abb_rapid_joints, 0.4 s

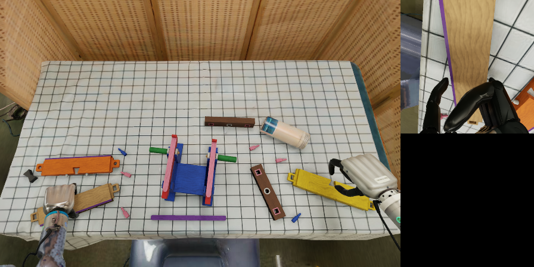R joints 20 -37 3 -102 -93 51 12, 330 -394 202, -9 49 -87, 98 20 1, 28, tips -22 99 109, -40 124 135, -40 85 90, -52 87 72, -66 87 59. L joints -25 -83 -5 -106 22 76 61, 275 400 26, -8 -21 -98, 93 33 -14, 71, tips 21 85 124, 38 143 139, 33 85 81, 45 87 64, 61 89 53. Camera 204 -32 850, 37 1 -93, 1 -100 -1
T_ROB_R: MoveAbsJ [19.7,-36.5,2.8,-102.1,-92.9,50.5,11.6], vmax, fine, tool0;
T_ROB_R: g_MoveTo 28.2;
T_ROB_R: Set_thumb [-21.7,99.1,109.0];
T_ROB_R: Set_index [-40.3,123.9,135.0];
T_ROB_R: Set_middle [-40.3,85.2,89.6];
T_ROB_R: Set_ring [-51.6,86.5,72.3];
T_ROB_R: Set_little [-66.0,87.0,59.2];
T_ROB_L: MoveAbsJ [-25.2,-82.6,-5.2,-106.1,22.2,76.2,61.4], vmax, fine, tool0;
T_ROB_L: g_MoveTo 71.0;
T_ROB_L: Set_thumb [20.6,85.4,124.2];
T_ROB_L: Set_index [38.3,143.3,139.1];
T_ROB_L: Set_middle [33.1,85.0,81.5];
T_ROB_L: Set_ring [44.6,86.8,64.0];
T_ROB_L: Set_little [60.6,88.6,53.3];

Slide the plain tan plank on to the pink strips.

T_ROB_R: g_MoveTo 34.2;
T_ROB_R: Set_thumb [-21.4,99.5,108.2];
T_ROB_R: Set_index [-40.3,123.8,135.0];
T_ROB_L: MoveAbsJ [-25.0,-83.8,-4.9,-104.3,22.6,75.5,60.9], vmax, fine, tool0;
T_ROB_L: g_MoveTo 77.8;
T_ROB_L: Set_thumb [20.4,86.0,123.6];
T_ROB_L: Set_index [38.3,143.1,139.1];
